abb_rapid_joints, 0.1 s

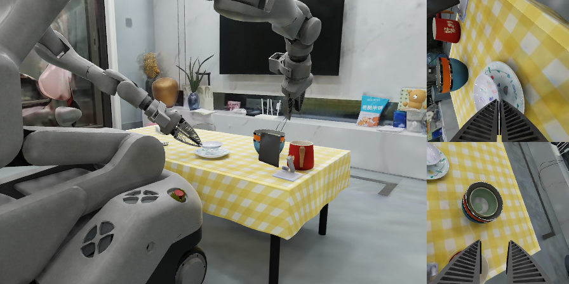R joints -41 -77 -15 -104 12 -16 45, 604 -344 191, 57 31 -76, 82 -25 52, 43. L joints 5 59 94 -120 34 24 -14, 494 -6 49, 56 -55 -62, -44 44 -78, 2. Camera -444 -872 338, 75 63 -22, 65 -76 0
T_ROB_R: MoveAbsJ [-41.3,-77.0,-15.3,-103.9,11.9,-16.3,45.0], vmax, fine, tool0;
T_ROB_R: g_MoveTo 42.7;
T_ROB_L: MoveAbsJ [5.4,58.8,93.9,-119.8,33.6,24.2,-13.6], vmax, fine, tool0;
T_ROB_L: g_MoveTo 2.4;

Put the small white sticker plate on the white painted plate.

T_ROB_R: MoveAbsJ [-41.4,-77.0,-15.2,-104.0,11.8,-16.4,45.0], vmax, fine, tool0;
T_ROB_R: g_MoveTo 45.4;
T_ROB_L: MoveAbsJ [5.7,58.2,94.4,-118.4,34.4,23.7,-12.5], vmax, fine, tool0;
T_ROB_L: g_MoveTo 0.0;
